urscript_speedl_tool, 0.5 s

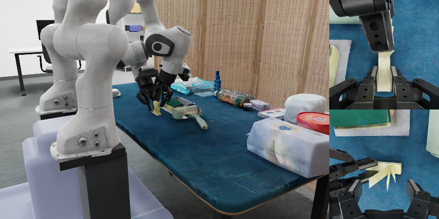R -31 335 1201, -32 91 24, 39 36 -85, 62. L -58 386 1248, 30 79 -54, -87 0 -49, 16. Camera 411, 0 30 95, 100 1 0

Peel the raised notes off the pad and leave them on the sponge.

speedl(in_tool([0.007, 0.012, 0.033, 0.00, -0.01, -0.02]), a=5) # right
rq_move(189) # right
speedl(in_tool([0.000, 0.000, 0.000, 0.00, 0.00, 0.00]), a=5) # left
rq_move(255) # left
